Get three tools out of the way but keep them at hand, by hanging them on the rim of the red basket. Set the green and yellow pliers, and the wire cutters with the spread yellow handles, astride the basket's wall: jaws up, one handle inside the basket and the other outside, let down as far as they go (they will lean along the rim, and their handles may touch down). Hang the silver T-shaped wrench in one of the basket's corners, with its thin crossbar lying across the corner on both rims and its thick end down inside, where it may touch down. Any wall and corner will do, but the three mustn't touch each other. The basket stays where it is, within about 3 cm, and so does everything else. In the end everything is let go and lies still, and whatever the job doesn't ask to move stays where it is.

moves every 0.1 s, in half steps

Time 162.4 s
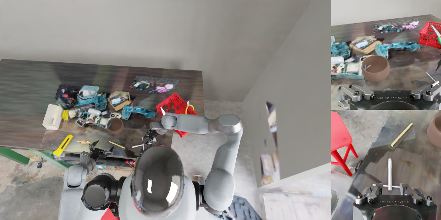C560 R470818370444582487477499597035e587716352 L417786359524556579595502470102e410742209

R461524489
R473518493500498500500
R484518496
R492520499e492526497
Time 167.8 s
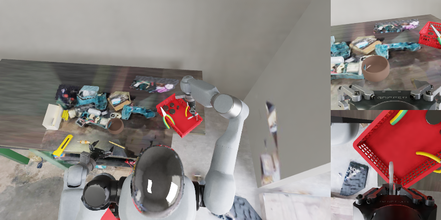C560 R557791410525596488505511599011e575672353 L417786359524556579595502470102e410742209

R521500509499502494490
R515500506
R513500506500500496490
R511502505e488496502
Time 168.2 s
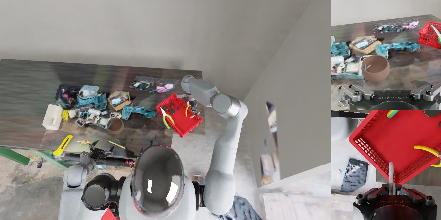C560 R560791411527595488506511599011e574672353 L417786359524556579595502470102e410742209

R512502503500502498490
R513498506500502496490
R511498507
R506500503
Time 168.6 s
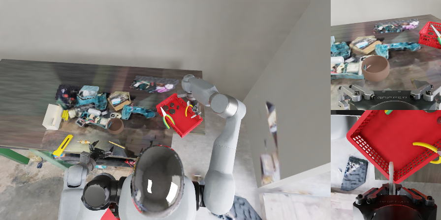C560 R562791412529595487507511599011e572672354 L417786359524556579595502470102e410742209

hold
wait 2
R500530498
R500558500498500498490
R498572498
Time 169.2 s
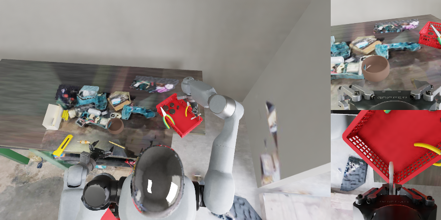C560 R563798412529595487507512599011e571677355 L417786359524556579595502470102e410742209

R498564500
R502552500
R502526502
R500522502
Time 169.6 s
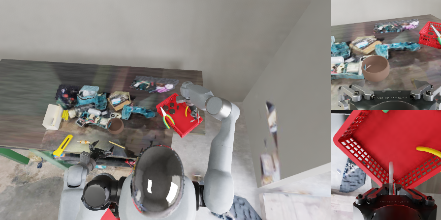C560 R563807412530594486507512599011e570683357 L417786359524556579595502470102e410742209

R500524504
R498528500
R498520502e508524503
R500516502e510522501
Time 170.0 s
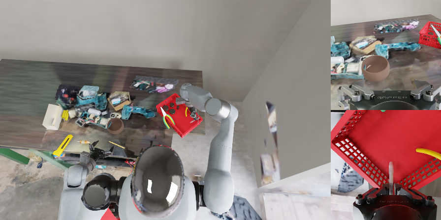C560 R563811412530594487507512599011e570687358 L417786359524556579595502470102e410742209

R496516498
R500512500
R500512504
R500512504
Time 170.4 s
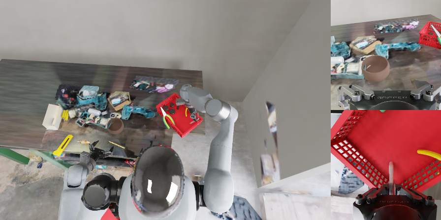C560 R563814412530594486508512599011e571689358 L417786359524556579595502470102e410742209

R498510502
R498504502
hold
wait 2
R498500502500498500522
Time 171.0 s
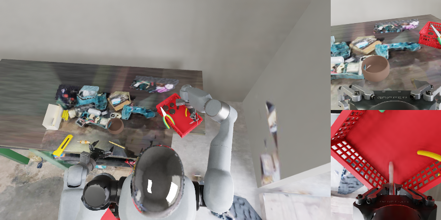C560 R563815412530594487507512599012e571690358 L417786359524556579595502470102e410742209

R500500500500500500522
R500500500500500500519
R500500500500500500506
hold
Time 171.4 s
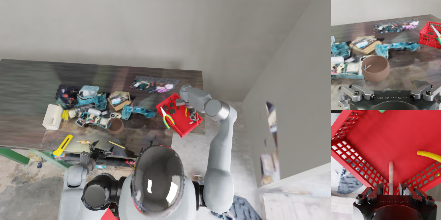C560 R563815412530594487507512599032e570690358 L417786359524556579595502470102e410742209

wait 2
R494470503
R487438504
R481418510
R479420509
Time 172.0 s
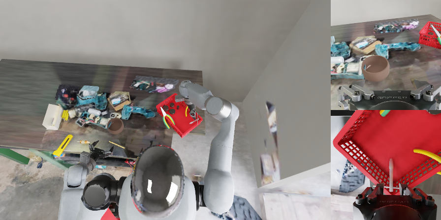C560 R561805413530594487507512599032e570684357 L417786359524556579595502470102e410742209

R479422509
R481422510
R479420509
R479420507
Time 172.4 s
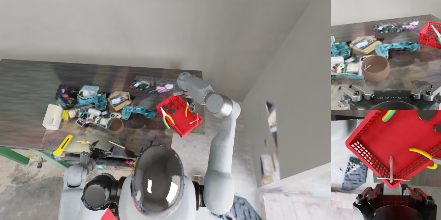C560 R557788415530594486507512599032e568675355 L417786359524556579595502470102e410742209

R485452504
R494484503
hold
hold
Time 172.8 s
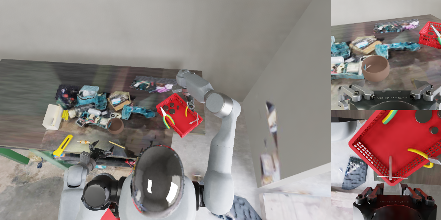C560 R555784416530595487507511599032e567672354 L417786359524556579595502470102e410742209

hold
hold
hold
hold
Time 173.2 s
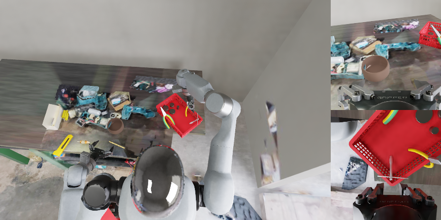C560 R555784416530595487507512599032e567672354 L417786359524556579595502470102e410742209

hold
hold
hold
hold
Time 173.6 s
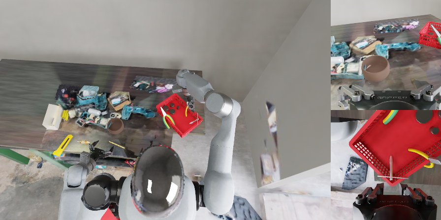C560 R555784416530594487507512599032e567672354 L417786359524556579595502470102e410742209

hold
hold
hold
hold
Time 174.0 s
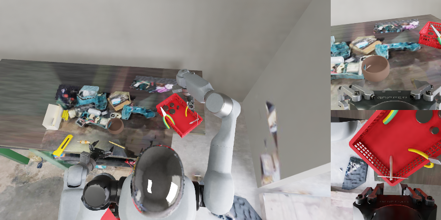C560 R555784416530594487507512599032e567672354 L417786359524556579595502470102e410742209

done
